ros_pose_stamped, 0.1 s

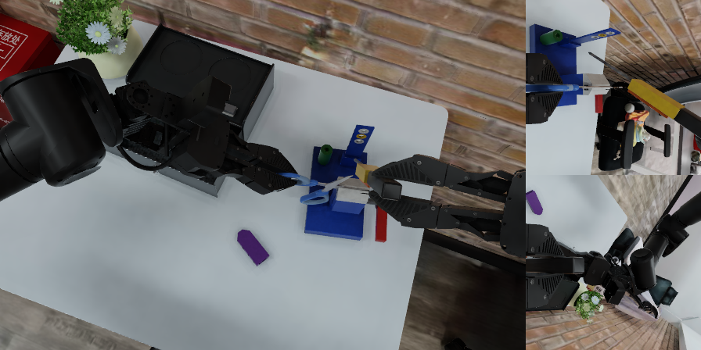R 388 -45 310, -1 93 -37, 84 21 50, 18. L 418 77 147, 20 -80 -57, -97 -24 0, 9. Camera 174 15 771, 35 14 -93, 38 -93 0
right_pose: {position: {x: 0.3883, y: -0.0455, z: 0.3098}, orientation: {x: -0.393, y: -0.727, z: -0.492, w: 0.273}}
right_gripper: {position: 0.0180}
left_pose: {position: {x: 0.4178, y: 0.0767, z: 0.1474}, orientation: {x: 0.696, y: -0.547, z: 0.366, w: 0.287}}
left_gripper: {position: 0.0085}

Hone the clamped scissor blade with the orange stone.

right_pose: {position: {x: 0.4394, y: -0.0178, z: 0.3398}, orientation: {x: -0.472, y: -0.685, z: -0.453, w: 0.320}}
right_gripper: {position: 0.0000}
left_pose: {position: {x: 0.4178, y: 0.0767, z: 0.1475}, orientation: {x: 0.696, y: -0.547, z: 0.367, w: 0.287}}
left_gripper: {position: 0.0000}
